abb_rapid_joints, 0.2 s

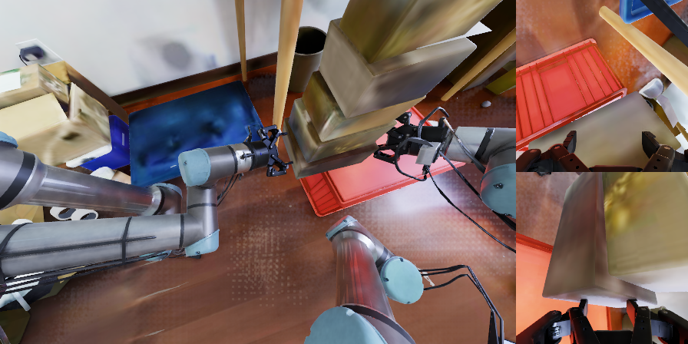R joints 48 -124 126 -80 -35 8, 397 -268 342, 45 69 -57, 61 22 76, 57. L joints 16 -103 137 -183 -72 21, 341 -38 330, 51 -71 -48, 84 30 45, 88. Camera 79 6 766, 36 10 -93, 12 -99 -6
T_ROB_R: MoveAbsJ [48.0,-124.2,126.1,-79.9,-35.3,7.9], vmax, fine, tool0;
T_ROB_R: g_MoveTo 57.0;
T_ROB_L: MoveAbsJ [15.7,-103.3,136.8,-183.1,-72.4,21.4], vmax, fine, tool0;
T_ROB_L: g_MoveTo 87.6;

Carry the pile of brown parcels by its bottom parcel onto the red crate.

T_ROB_R: MoveAbsJ [42.1,-110.9,117.5,-72.1,-37.9,-7.1], vmax, fine, tool0;
T_ROB_R: g_MoveTo 56.2;
T_ROB_L: MoveAbsJ [13.3,-90.0,126.6,-185.6,-67.8,18.3], vmax, fine, tool0;
